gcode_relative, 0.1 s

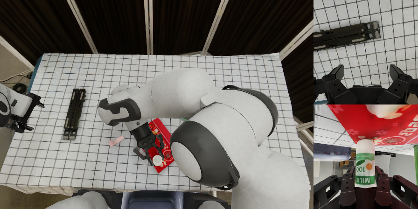R 217 -9 76, -78 -53 -34, 56 -83 0, 36. L 337 479 167, 0 0 -100, -99 17 0, 85. Camera 160 -14 838, 36 3 -93, 7 -100 0

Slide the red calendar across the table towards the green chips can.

T1 G91 G1 X0.0 Y0.0 Z0.0 A0.0 B0.0 C0.0 S0.0
T2 G91 G1 X0.9 Y0.6 Z0.5 A0.0 B0.0 C0.0 S85.0
